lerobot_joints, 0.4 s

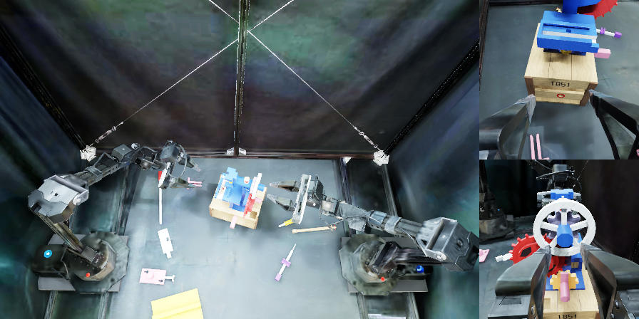R joints -39 -17 59 -31 -48 22, 179 -109 252, 28 96 1, 96 -28 0, 31. L joints 66 7 31 104 -67 -63, 259 142 161, -20 -89 -41, -98 18 9, 59. Camera -214 21 1231, 45 -3 -89, 0 -100 3
{"right_j1.pos": -39.3, "right_j2.pos": -17.3, "right_j3.pos": 59.2, "right_j4.pos": -30.7, "right_j5.pos": -47.5, "right_j6.pos": 22.4, "right_grip.pos": 52, "left_j1.pos": 66.2, "left_j2.pos": 6.9, "left_j3.pos": 30.6, "left_j4.pos": 104.2, "left_j5.pos": -66.9, "left_j6.pos": -63.2, "left_grip.pos": 99}

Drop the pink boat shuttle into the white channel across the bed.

{"right_j1.pos": -39.3, "right_j2.pos": -17.3, "right_j3.pos": 59.2, "right_j4.pos": -30.7, "right_j5.pos": -47.5, "right_j6.pos": 22.4, "right_grip.pos": 55, "left_j1.pos": 69.2, "left_j2.pos": 8.7, "left_j3.pos": 32.4, "left_j4.pos": 126.1, "left_j5.pos": -50.0, "left_j6.pos": -73.2, "left_grip.pos": 100}
